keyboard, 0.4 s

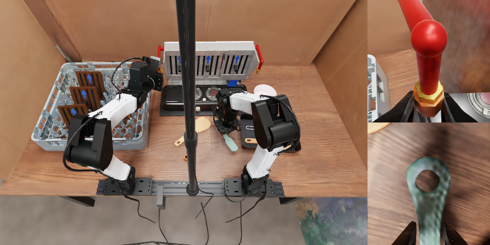R 190 838 447, 2 100 -5, 91 0 41, 21. L -113 640 638, 32 40 86, 94 0 -35, 22. Camera 880, 0 86 52, 100 1 0

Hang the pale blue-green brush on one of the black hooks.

R> a1 r1 w1 x21 L> x15
